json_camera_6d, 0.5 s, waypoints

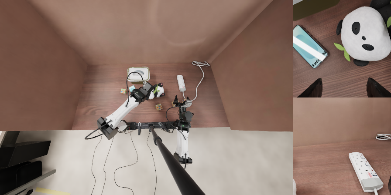R 316 -2 738, 9 -94 34, 99 12 6, 96. L -24 -38 727, 2 -17 99, 94 34 4, 47. Camera 891, 0 -30 -95
{"right": {"position": [0.316, -0.002, 0.738], "rotation": [0.094, -0.327, -0.940, 0.991, 0.119, 0.058], "gripper": 0.096}, "left": {"position": [-0.024, -0.038, 0.727], "rotation": [0.347, -0.924, -0.162, 0.938, 0.345, 0.041], "gripper": 0.047}}

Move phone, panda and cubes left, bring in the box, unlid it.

{"right": {"position": [0.316, -0.002, 0.738], "rotation": [0.094, -0.327, -0.940, 0.991, 0.119, 0.058], "gripper": 0.096}, "left": {"position": [0.068, -0.061, 0.744], "rotation": [0.463, -0.879, 0.119, 0.884, 0.448, -0.132], "gripper": 0.046}}
